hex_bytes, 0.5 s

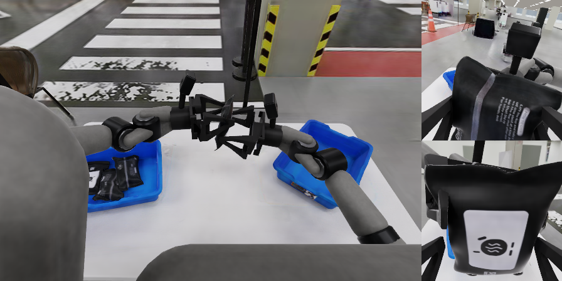R 39 359 396, -98 -7 19, 19 -2 98, 89. L 38 323 402, 99 1 12, 12 -15 -98, 72. Base. Camera 623, 0 72 70, 100 0 0

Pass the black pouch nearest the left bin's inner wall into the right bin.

7F48238457D17E2806360800800800800800800505800800800
